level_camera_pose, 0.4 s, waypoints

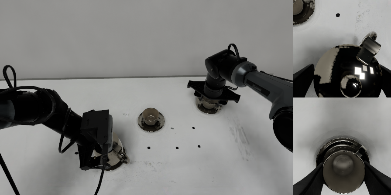R 217 504 454, 16 94 29, 89 -1 -46, 55. L -124 484 259, 43 90 5, 9 1 -100, 100. Camera 538, -2 73 68, 100 2 0
R554626363516594529589499454055 L469621315543590505509501400100

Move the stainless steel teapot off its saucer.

R554626363516594529589500454038 L469621315543590504509500400064
